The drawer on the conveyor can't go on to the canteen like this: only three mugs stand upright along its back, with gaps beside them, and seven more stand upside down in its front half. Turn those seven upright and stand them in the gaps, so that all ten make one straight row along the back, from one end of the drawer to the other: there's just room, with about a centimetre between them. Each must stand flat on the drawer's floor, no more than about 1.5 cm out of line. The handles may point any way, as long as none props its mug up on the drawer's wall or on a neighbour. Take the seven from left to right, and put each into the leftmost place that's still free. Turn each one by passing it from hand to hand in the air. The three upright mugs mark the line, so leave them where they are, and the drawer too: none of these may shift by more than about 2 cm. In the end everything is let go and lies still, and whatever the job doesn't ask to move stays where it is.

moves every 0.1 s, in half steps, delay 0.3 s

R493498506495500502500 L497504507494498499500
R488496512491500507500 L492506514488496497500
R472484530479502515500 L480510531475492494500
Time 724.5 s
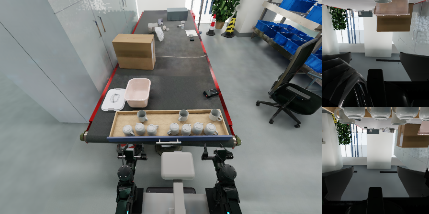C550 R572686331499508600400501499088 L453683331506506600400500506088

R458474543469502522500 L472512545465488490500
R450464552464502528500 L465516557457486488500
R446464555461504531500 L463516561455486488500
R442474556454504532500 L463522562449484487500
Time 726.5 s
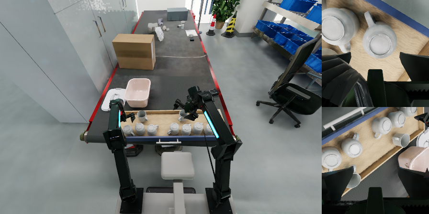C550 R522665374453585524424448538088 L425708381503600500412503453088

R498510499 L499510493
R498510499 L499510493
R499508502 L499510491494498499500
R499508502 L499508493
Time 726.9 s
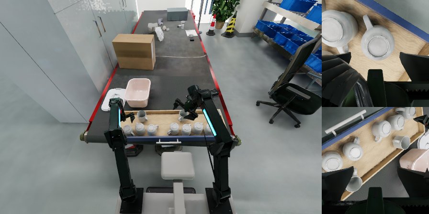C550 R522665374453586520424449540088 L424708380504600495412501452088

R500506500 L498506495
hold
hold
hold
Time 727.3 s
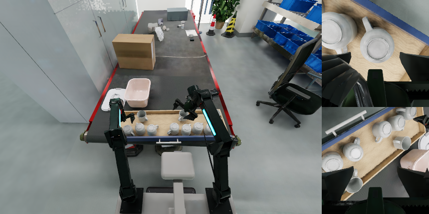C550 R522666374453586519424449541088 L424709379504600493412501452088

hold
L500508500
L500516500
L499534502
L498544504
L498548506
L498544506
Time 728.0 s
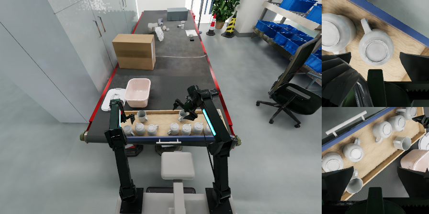C550 R522667374453586518424450541088 L424712378505600491412500452088

L498536506
L498530506
L498518506
L499512502
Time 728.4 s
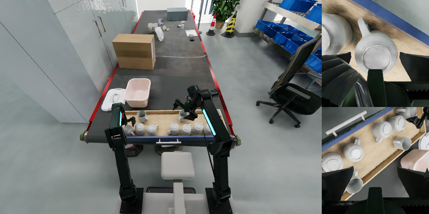C550 R522667374453586518424450541088 L424721378505600491412500452088

L500508500
L500504500
L500502500500500500460
L500502500500500500460
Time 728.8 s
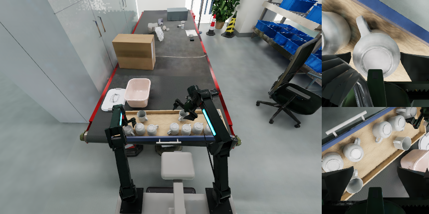C550 R522667374453586518424450541088 L424725379504600493412500452088

L500502500500500500460
L502502501501500498460
L502502501501500498460
hold
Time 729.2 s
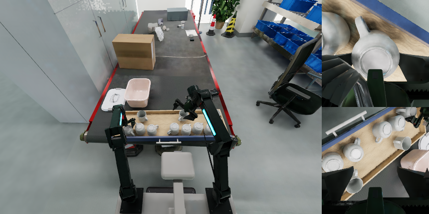C550 R522667374453586518424450541088 L424725379504600492412500452075

R498500499 L500488500
L500474500
R496502500 L503436499501502503490
R491504501 L509400499505506504490
R487504501 L532368496515522515490
R484506502 L552348496523538527490
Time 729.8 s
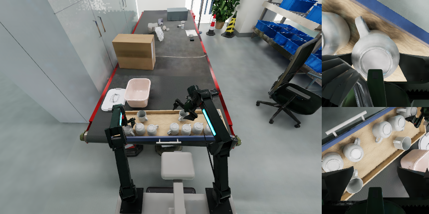C550 R522667374453586518424450541088 L424723379504600492413500452075

R486506503 L574358499534554538490
R488506503 L585380499540562545490
R488506503 L584414503546566550490
R486506503 L583430515552568552490
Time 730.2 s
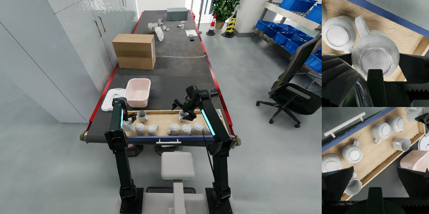C550 R520667373452586518424449541088 L430700378493600503406494465075

R486506503 L583442520554568553490
R486506503 L582444522554568553490
R488506503 L585446521556566552490
R488506503 L586446521557566550490
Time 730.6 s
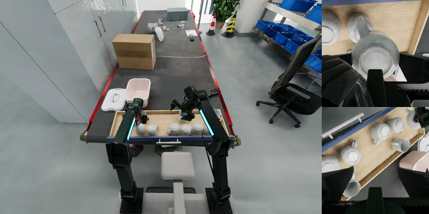C550 R517668373452586518424449541088 L448687376473590534405471504075

R488506503 L592450519559566551490
R488506503 L594450520560566549490
R486506503 L595452516560566549490
R486506503 L598450515560566547490
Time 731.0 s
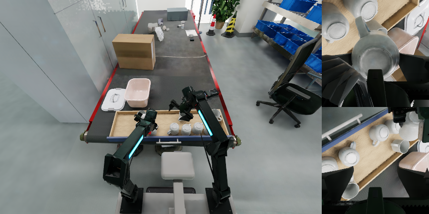C550 R515668374452586518424449541088 L465684376474567570427439531075

R486506503 L601454512561568545490
R488504503501500498500 L605458510562570544490
R490504504 L600462505558566542490
R488506502 L593462500555562539490
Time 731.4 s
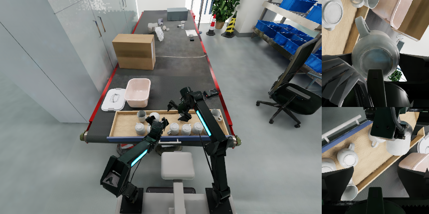C550 R512670374452586518424450541088 L485684376498535594471410533075

R493504501 L568458498544546525490
R496502500 L546460498533532514490
L522460500523514503490
L510464502516506498490
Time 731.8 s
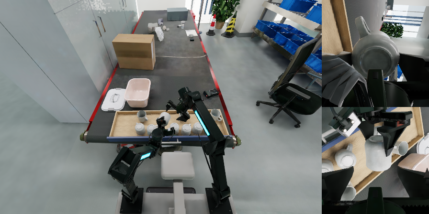C550 R510670374452586518424450541088 L501686376530516594505401515075

L504466500512502497490
L504468500510502496490
L504468500511502494490
L504468500511502494490
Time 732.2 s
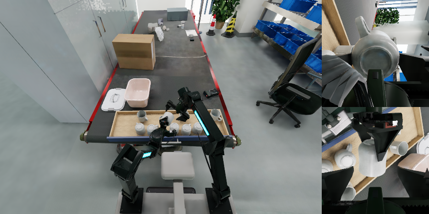C550 R510670374452586518424450541088 L503685376534512593509401510075

L504472500509502495490
L502482501505500498490
L502490501
L502494501
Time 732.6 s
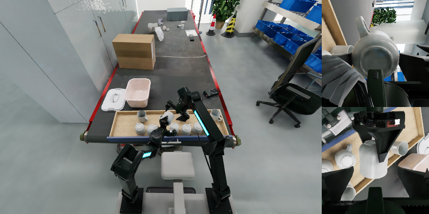C550 R510670374453586518424450541088 L503683376535509593508401507075

L499494502
L499496502
hold
hold
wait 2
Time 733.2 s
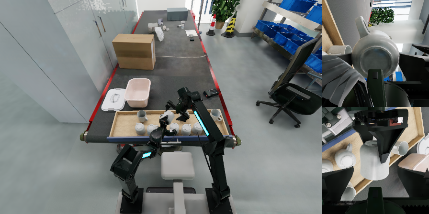C550 R510670374453586518424450541088 L503682376535507593507400505075

R495508502
R490514502
R482526507
R476534511
R475538513
R474536515501500503500
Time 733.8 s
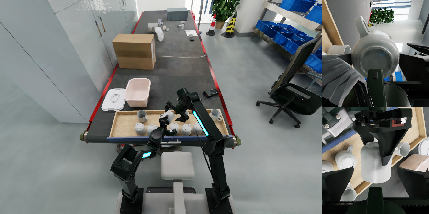C550 R509673374453587517424451542088 L503681376535507593507400505075

R479528513
R482526512
R488518508
R492512508
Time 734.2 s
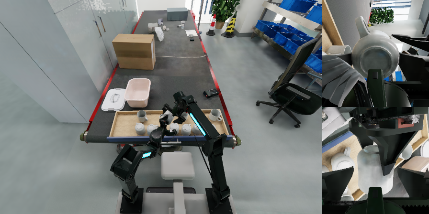C550 R504681376453587517424451542088 L503681376535507593507400505075

R496506505
R498504504
R499504502500500500460
R499504502500500500460
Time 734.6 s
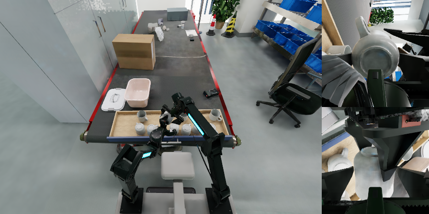C550 R503683376453586517424450542088 L503681376535507593507400505075

R498504504500500500460
R498502504502500501460
R499502502502500501460
R499502502502500501460
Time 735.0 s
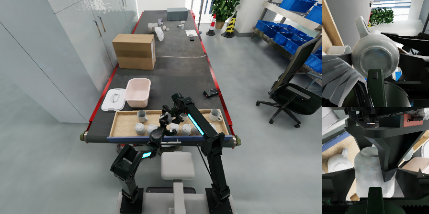C550 R503683376453587517424450542073 L503681377535507593507400505075

L500496500
L500496500
L500496500
L500496500
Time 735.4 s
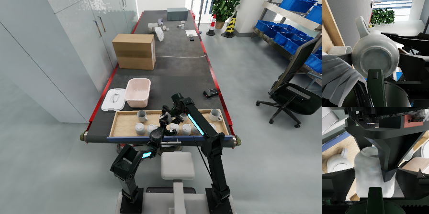C550 R502684377452586517424450542073 L503682377534508594508400506075

hold
hold
L500498500501502498514
L501498498501502498513
R499498502507494499490 L497498486501502498511
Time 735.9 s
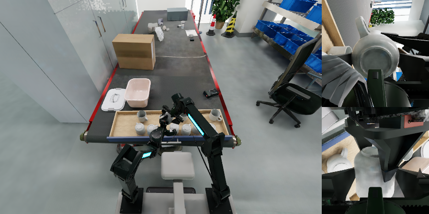C550 R502684377452586517424450542073 L503682377534508594508400505075

R496498500514488497490 L494506473
R492496503538472492490 L478502445494502499500
R492494509559460488490 L467500423491502496500
R490492518578450485490 L457498423479504482500
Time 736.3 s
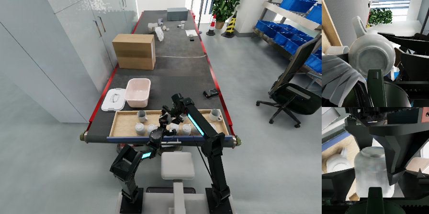C550 R502684376452586517423449538073 L502681375535506594506400504088

R489492517585442484490 L451504431467508471500
R479478513585436488490 L453532458448512465500
R469464511591432491490 L460550481434514461500
R469462513593432492490 L467550501429516457500
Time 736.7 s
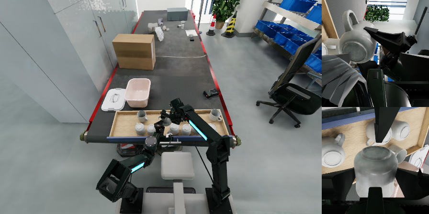C550 R502688376453581536413452495073 L495672361539503592492401507088

R469464511591432491490 L473542508431516453500
R466462507591430491490 L476542510432518451500
R468460504591430491490 L476540510432518450500
R471458503593430492490 L475536509432518450500
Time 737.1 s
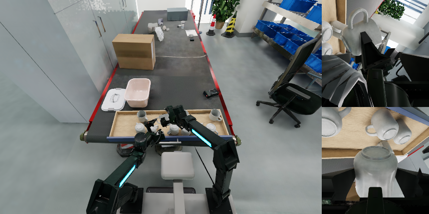C550 R499688377443566549421471446073 L488673361549517586470411535088

R471458501593430492490 L475534507432516450500
R470462498586434493490 L479532504433516452500
R473470493579438492490 L482530501439514455500
R480472491559454495490 L488528497451510466500
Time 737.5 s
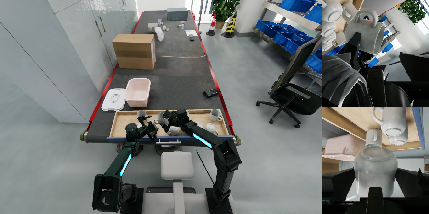C550 R495687378426545550450514414073 L483674366564525572451441564088

R484474491542466498490 L492526492464508478500
R488474493523480503490 L498524490475504487500
R491474496513488505490 L499526491483502495500
R493476497507492505490 L501526492486502498500
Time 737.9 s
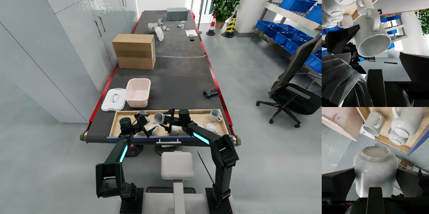C550 R492686378414532540481553417073 L479674368576525560446475580088

R493478497505494504490 L499526491487500499500
R493478497505494504490 L499524491487500499500
R495480496504494506490 L499524491487500499500
R495484496503494503490 L499522491489500500500
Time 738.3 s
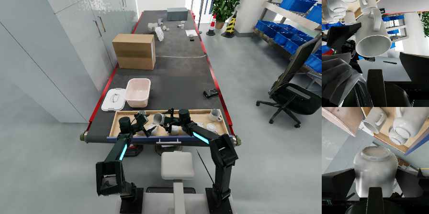C550 R492685378413531539484556418073 L479674368577525559446478581088

R496488498 L501516494493500501500
R498492499 L499508497
L500504500
hold
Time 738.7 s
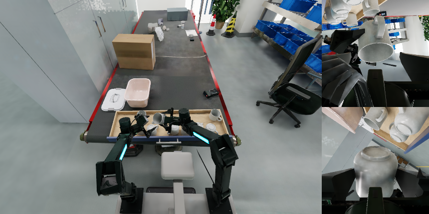C550 R491683378412529537485556419073 L479676368577527558446482582088

hold
hold
L507500505500500500500
L513500510
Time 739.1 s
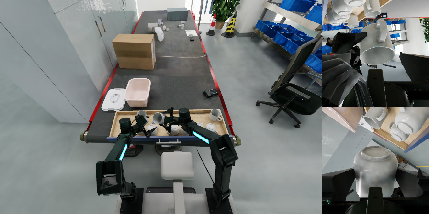C550 R491683378411529536485556419073 L479677367577528557446482582088

L526498520499500497500
L536494528
L540492530
L538490529
L530490526
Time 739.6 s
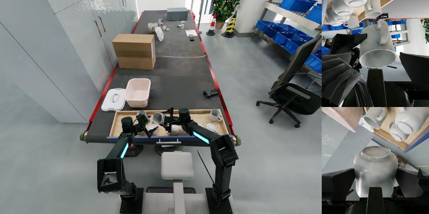C550 R491683378411529536485556419073 L482678369578528556446483583088

L526490522
L518492514
L511494509
L506494507
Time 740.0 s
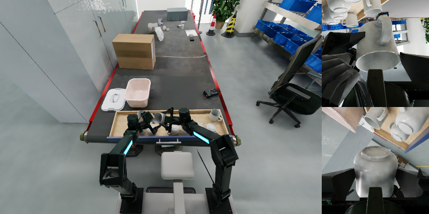C550 R491683378412529537485557419073 L489678374578528556446483583088

L502494505
L500494504502500496460
L500496504501500498460
L507496499501502498460
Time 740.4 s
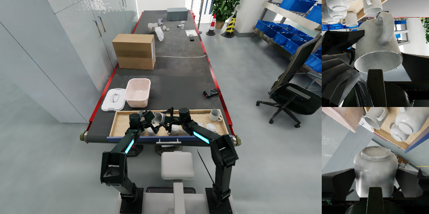C550 R491683378412529537485556419073 L491677375578528556446483583088

L505496498499502497460
L504496500499502497460
L505496498
L505496498
